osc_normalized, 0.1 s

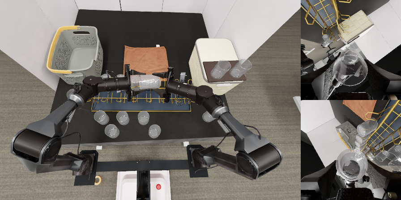R 329 -64 307, 51 78 -35, -60 4 -80, 67. L 327 -7 310, 24 -93 -29, 82 3 58, 65. Camera 0 0 850, 40 -6 -92, -5 -100 4

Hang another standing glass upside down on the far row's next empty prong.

[-0.001, -0.002, -0.002, -0.001, 0.006, 0.000, -0.12, 0.000, 0.000, 0.000, 0.000, 0.000, 0.000, -0.09]
